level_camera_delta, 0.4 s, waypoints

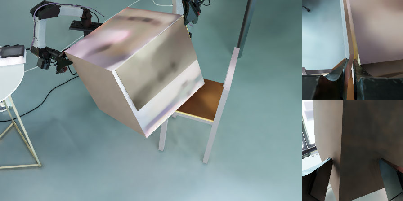R -400 1211 1446, 92 18 -35, 34 8 94, 85. L 207 917 1414, -66 45 -61, -52 31 79, 8. Camera 1802, 3 73 68, 100 -4 0

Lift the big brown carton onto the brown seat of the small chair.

R511450472506501491495 L499499519504498513492
